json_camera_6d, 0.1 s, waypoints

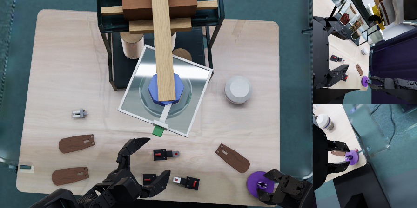R 315 233 1124, -16 4 99, -47 87 -11, 39. L 11 135 1066, 65 -50 57, 51 84 15, 101. Camera 1206, 0 -20 -98
{"right": {"position": [0.315, 0.233, 1.124], "rotation": [0.865, 0.487, 0.124, -0.475, 0.873, -0.114], "gripper": 0.039}, "left": {"position": [0.011, 0.135, 1.066], "rotation": [0.559, -0.195, -0.806, 0.513, 0.845, 0.152], "gripper": 0.101}}

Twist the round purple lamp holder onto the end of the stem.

{"right": {"position": [0.313, 0.237, 1.139], "rotation": [0.864, 0.489, 0.123, -0.476, 0.871, -0.119], "gripper": 0.040}, "left": {"position": [0.011, 0.135, 1.066], "rotation": [0.565, -0.187, -0.803, 0.511, 0.844, 0.163], "gripper": 0.100}}
